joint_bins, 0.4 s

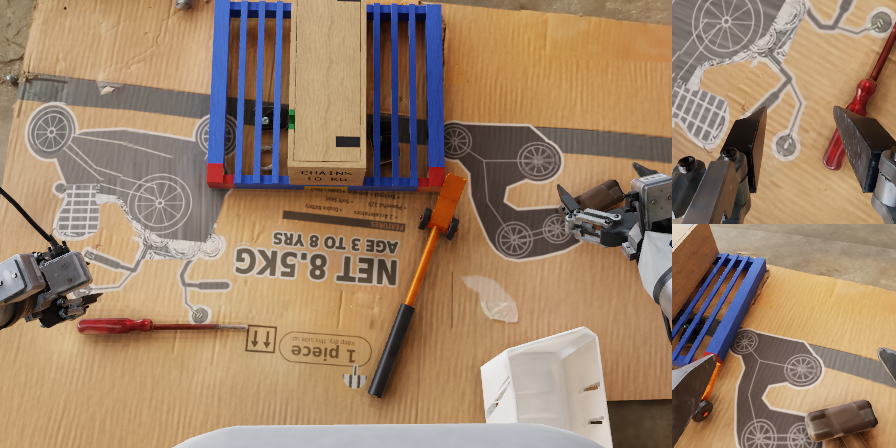R joints -95 54 38 107 28 -19 -13, 417 -321 236, 78 23 -58, 27 -96 -1, 101. L joints 91 -34 -27 -101 3 18 43, 308 340 140, 28 -30 -91, -90 -42 -14, 43. Camera 107 12 1219, 25 0 -97, -1 -100 0

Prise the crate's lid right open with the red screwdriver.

128 128 128 128 128 128 128 255 92 136 175 135 167 126 156 105
